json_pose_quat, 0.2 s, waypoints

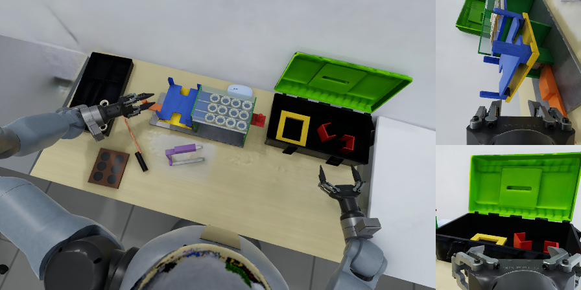R 419 -331 117, 93 27 -26, 28 -96 0, 103. L 504 368 100, 67 -70 -25, -28 7 -96, 45. Camera 124 8 948, 30 8 -95, 25 -97 0
{"right": {"position": [0.419, -0.331, 0.117], "rotation": [0.085, -0.786, -0.111, -0.602], "gripper": 0.103}, "left": {"position": [0.504, 0.368, 0.100], "rotation": [0.181, -0.349, 0.708, -0.587], "gripper": 0.045}}

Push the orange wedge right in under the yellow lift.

{"left": {"position": [0.521, 0.372, 0.106], "rotation": [0.146, -0.400, 0.724, -0.543]}}
